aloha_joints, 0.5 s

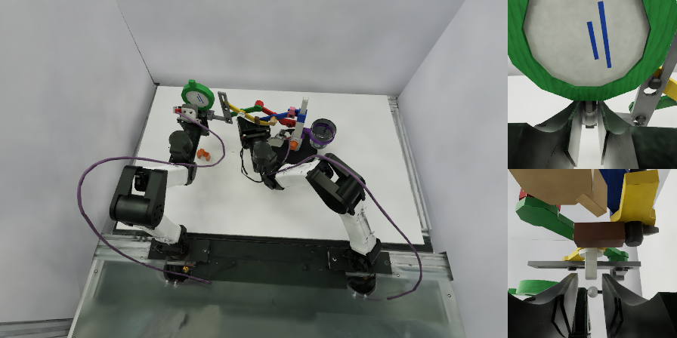R joints 53 126 71 59 38 88, 423 119 185, 97 25 5, 5 2 -100, 28. L joints -6 89 31 67 1 -4, 439 260 213, 98 -11 15, -12 -99 6, 15. Camera -159 42 930, 47 3 -88, 6 -100 0
[-0.110, 1.555, 0.537, 1.165, 0.014, -0.064, 0.16, 0.927, 2.197, 1.238, 1.022, 0.665, 1.544, 0.29]

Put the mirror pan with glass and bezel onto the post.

[-0.049, 1.617, 0.597, 1.186, 0.158, -0.089, 0.00, 0.919, 2.217, 1.273, 1.009, 0.673, 1.543, 0.31]
